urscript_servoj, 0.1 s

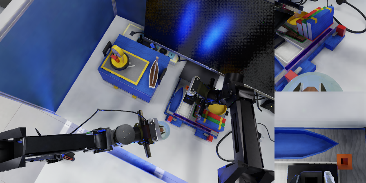R joints 12 130 113 -61 -37 -77, 458 -118 65, 1 61 -79, 100 -1 0, 22. L joints -55 88 36 31 -2 3, 259 -50 120, 55 -75 -38, -81 -59 -1, 15. Camera 176 10 828, 25 12 -96, 42 -91 0
servoj([0.2012, 2.2772, 1.9645, -1.0695, -0.6417, -1.3397]) # right
rq_move(192) # right
servoj([-0.9515, 1.5397, 0.6347, 0.5488, -0.0318, 0.0487]) # left
rq_move(211) # left

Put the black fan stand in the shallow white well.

servoj([0.1986, 2.2919, 1.9717, -1.0701, -0.6469, -1.3402]) # right
rq_move(149) # right
servoj([-0.9471, 1.5445, 0.6330, 0.5533, -0.0168, 0.0502]) # left
rq_move(255) # left
